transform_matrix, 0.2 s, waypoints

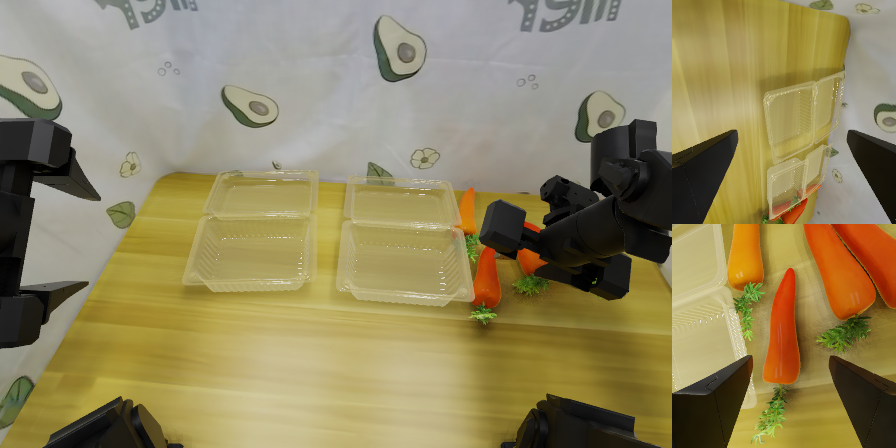R 246 -263 91, 34 13 -93, -33 -91 -25, 60. L 181 268 237, 51 -12 -85, 85 -5 52, 86. Camera -48 6 530, 64 0 -76, 0 -100 0
right matrix: 0.881 -0.330 0.340 0.246 -0.392 -0.910 0.132 -0.263 0.266 -0.249 -0.931 0.091; gripper: 0.060
left matrix: 0.099 0.855 0.510 0.181 0.992 -0.045 -0.116 0.268 -0.076 0.517 -0.853 0.237; gripper: 0.086

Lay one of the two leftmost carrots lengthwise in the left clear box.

right matrix: 0.880 -0.332 0.340 0.248 -0.394 -0.910 0.130 -0.261 0.266 -0.249 -0.931 0.101; gripper: 0.070
left matrix: 0.098 0.855 0.509 0.181 0.992 -0.045 -0.116 0.268 -0.076 0.516 -0.853 0.237
